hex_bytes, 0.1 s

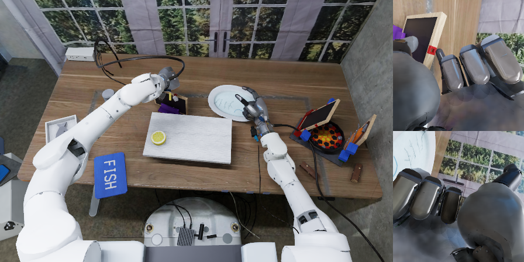R 188 850 668, -87 -9 48, -37 -53 -76, 95, tips -71 -105 234, -75 -221 233, -25 -143 134, -4 -144 128, 9 -151 122. L -134 868 702, -55 76 34, 45 -8 89, 34, tips -83 137 223, -81 178 223, -40 140 131, -21 144 128, -4 149 121. Camera 986, 1 86 50, 100 -1 0

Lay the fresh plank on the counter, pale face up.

8008008008008008000008008008008008008008008008008008008008008008007FB800805800800800FFF8688A57B885B7537C2800800800800800800800800800
